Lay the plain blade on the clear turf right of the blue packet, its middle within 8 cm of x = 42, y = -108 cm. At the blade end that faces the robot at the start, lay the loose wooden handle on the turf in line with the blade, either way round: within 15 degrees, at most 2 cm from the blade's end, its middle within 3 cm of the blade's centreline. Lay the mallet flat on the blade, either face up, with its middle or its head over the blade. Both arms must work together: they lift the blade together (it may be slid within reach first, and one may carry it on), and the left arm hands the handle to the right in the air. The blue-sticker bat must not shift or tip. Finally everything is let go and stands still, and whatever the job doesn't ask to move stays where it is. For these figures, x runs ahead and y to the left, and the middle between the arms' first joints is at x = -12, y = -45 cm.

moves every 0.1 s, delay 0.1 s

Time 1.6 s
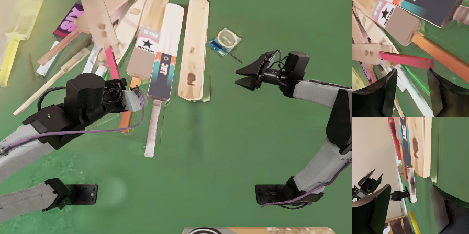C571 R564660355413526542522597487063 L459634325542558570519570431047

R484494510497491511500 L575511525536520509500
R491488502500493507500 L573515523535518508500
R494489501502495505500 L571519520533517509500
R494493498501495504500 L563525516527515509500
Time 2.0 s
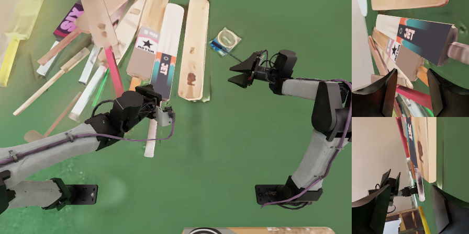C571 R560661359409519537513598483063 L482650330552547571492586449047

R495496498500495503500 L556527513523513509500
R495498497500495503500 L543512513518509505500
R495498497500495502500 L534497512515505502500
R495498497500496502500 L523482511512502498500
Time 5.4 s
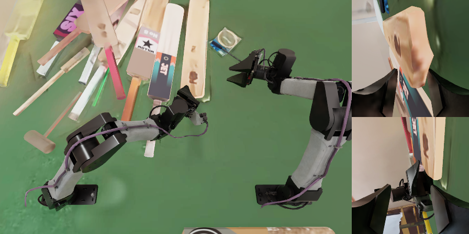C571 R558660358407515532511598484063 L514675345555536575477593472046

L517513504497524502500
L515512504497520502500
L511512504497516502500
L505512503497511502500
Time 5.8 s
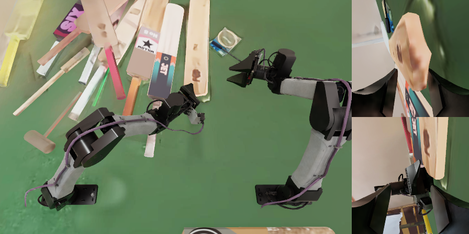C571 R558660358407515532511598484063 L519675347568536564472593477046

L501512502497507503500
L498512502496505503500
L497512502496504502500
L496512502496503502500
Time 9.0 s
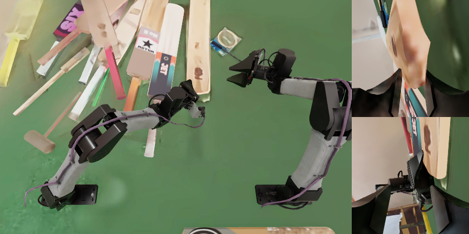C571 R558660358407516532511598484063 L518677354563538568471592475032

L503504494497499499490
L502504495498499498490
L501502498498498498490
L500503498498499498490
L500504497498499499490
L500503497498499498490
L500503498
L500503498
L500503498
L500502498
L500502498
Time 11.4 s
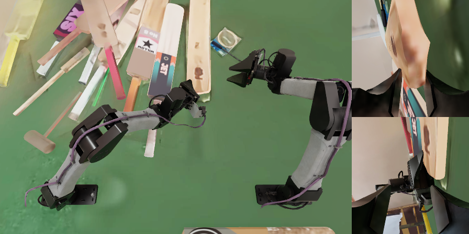C571 R558660358407516532511598484063 L518677354563537569474593474032

L500502499
L500498499
L500493499500499500490
L503481500501498498490
L505470500503497496490
L509452498506495492490
L512435497509495488490
L514423491512494484490
L515410487515494480490
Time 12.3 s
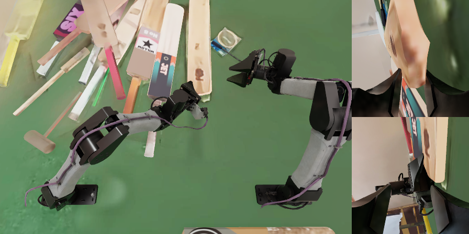C571 R558660358407516532511598484063 L519677351561537570476593472033

R501500500 L514408478516494479490
L515404472518494478490
R501501500 L514402465519495476490
L513400462520496474490
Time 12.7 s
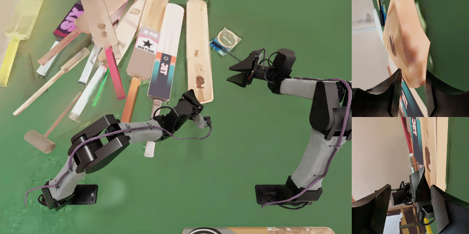C571 R558660358407516532511598484063 L520677340557538573477593470033

R501501499 L511398458520496471490
R501502499 L511396457520495467490
R501502499 L511397455519495464490
R500502498 L511398454518495461490
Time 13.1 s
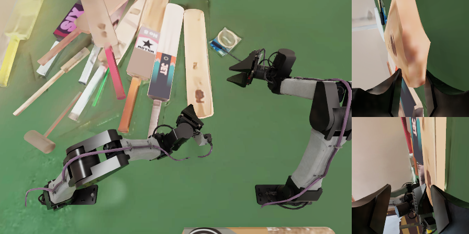C571 R558660358407516532511598484063 L518677321557535574480594471032

R500502498 L513402457517496462490
R500502498 L515405460515497463490
R500502499 L517408473514498466490
R499502498 L518411482513500469490
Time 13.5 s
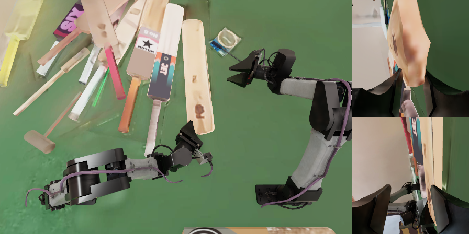C571 R558660358407516532511598484063 L518677304558529576487596474031

R499501498 L518411494513500471490
R500500499 L518412501512500472490
L519412503512500472490
L519412504512500472490
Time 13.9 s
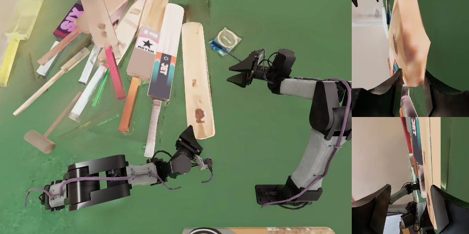C571 R558660358407516532511598484063 L517676300559527576489596474030

L519412504512500472490
L519412504512500472490
L518413504512500473490
L517418504512500474490
L515430504510500476473
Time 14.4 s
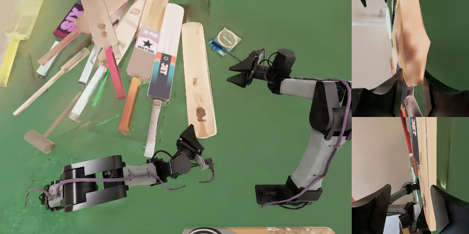C571 R558660358407516532511598484063 L519670300560522577494597477028

L512447503508500480475
L507464502506500485476
L504476502505500488477
L503480501503500490478
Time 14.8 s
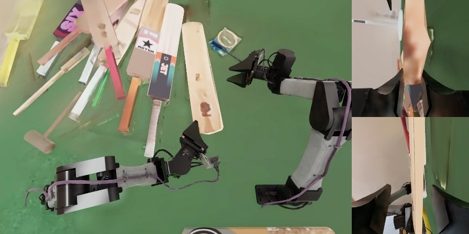C571 R558660358407516532511598484063 L522659301562512578504598482023

L502483501503500490490
L502487501502500492490
L501489501501500494490
L501493500501500496490
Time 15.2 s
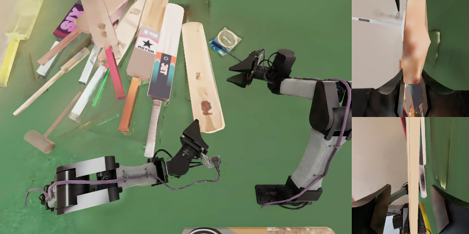C571 R558660358407516532511598484063 L522656301562506578510598484022

L501496500
L501498500
hold
hold
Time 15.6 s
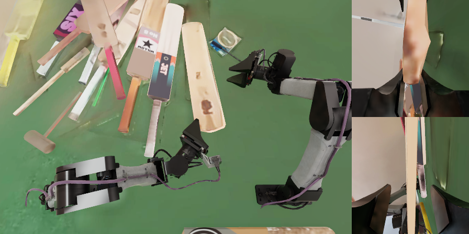C571 R558660358407516532511598484063 L522655301562504578513598485022

hold
R496500502
R493499504501499502500
R484501509501497503500
R476503514500495504500
R465504519500495503500
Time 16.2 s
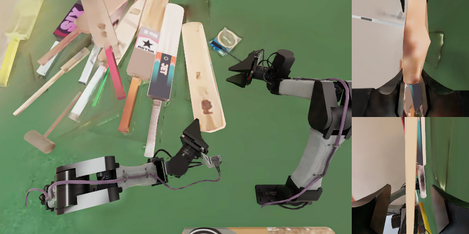C571 R558661359406515532510598485063 L522654301562504578513598485022

R460501521500495503500
R460498520501497502500
R462499520
R465500518
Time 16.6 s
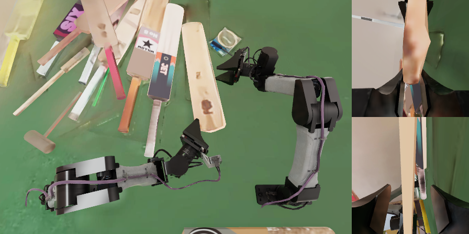C571 R545664363404512524509599485063 L522654301562504578513598485022

R466500519499503500500
R471499517500503500500
R476498516500503500500
R486498513500504500500
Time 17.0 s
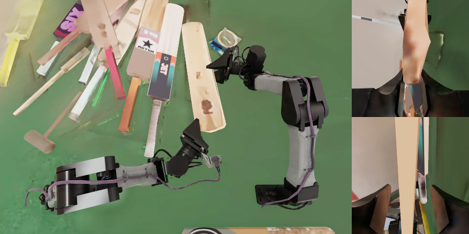C571 R535665364403512521509599486063 L522654301562504578513598485022

R492499513499505500500
R496499512499505500500
R496498512500504500500
R496498511500504500500
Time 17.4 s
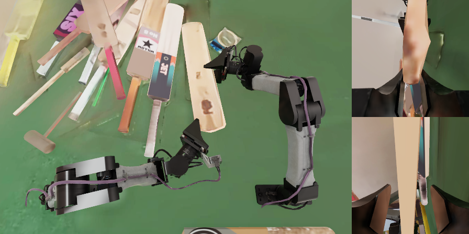C571 R533665365403512521509599485063 L522654301562504578513598485022

R496498511500504500500
R497498509500503500500
R497498506
R498499503
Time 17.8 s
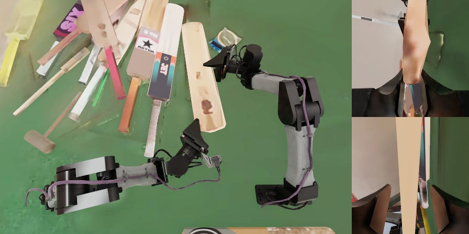C571 R532665367404512524508599485063 L522654301562504578513598485022

hold
hold
R500500499500500500460
R500500499500500500460
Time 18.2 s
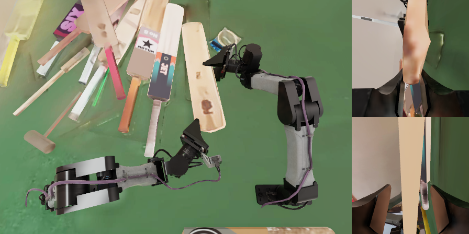C571 R532665368404512524508599485055 L522654301562504578513598485022

R500500499500500500460
R500499499501500500473
R500499499501500500474
R500499499501500500474
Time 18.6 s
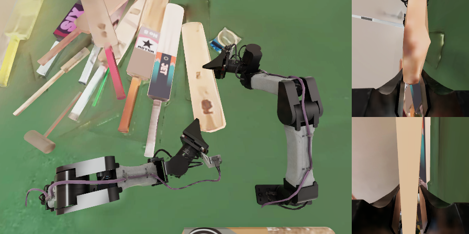C571 R532665368404512524508598485027 L522654301562504578514598485022

hold
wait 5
R501496499 L501498500501500501490
R502492499502499500490 L501496500503500501490
R506482498504499500490 L505490500505500502490
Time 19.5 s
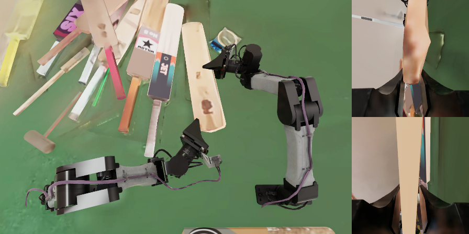C571 R532665368404512525508599485027 L522654301562504578513598485022

R509471498506499501490 L508484499507500502490
R513459498508499501490 L512478499509500502490
R516448498511498501490 L515472500511500503490
R518439498512498501490 L517470501511500503490
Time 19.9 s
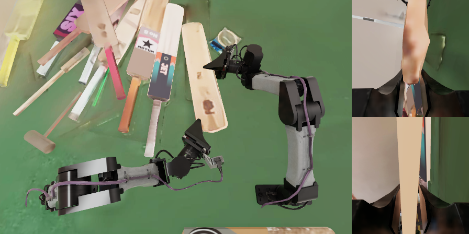C571 R533664367404512525508598484027 L524652300562502578513598487023

R520433498515497501490 L518471501511500503490
R522431498517497502490 L518476500510500504490
R523430499518497502490 L519479500509500505490
R520436498517497502490 L516483499508501506490
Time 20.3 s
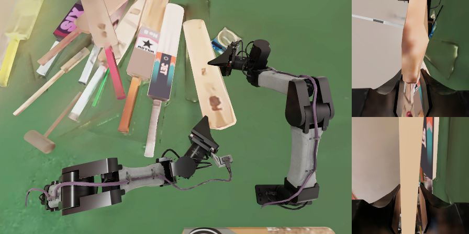C571 R537657368404512527508599485027 L530645301561495579516598493024

R517442498516497502490 L513487499506501505490
R513450497514497501490 L508492498505501506490
R510454497514496501490 L506495498505501506490
R509455497514497501490 L505496498505501506490
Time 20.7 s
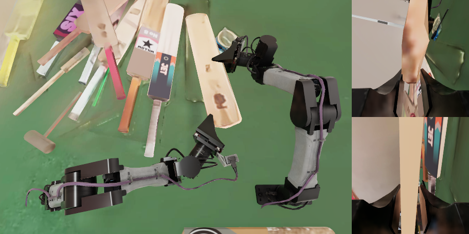C571 R540653368404511527508599487027 L532642301561493579517598496024

R509456497514497501490 L505497498505502506490
R509456497514497501490 L504497499505502506490
R509456497514497501490 L504496499505502506490
R508457497513497501490 L504497499504502506490
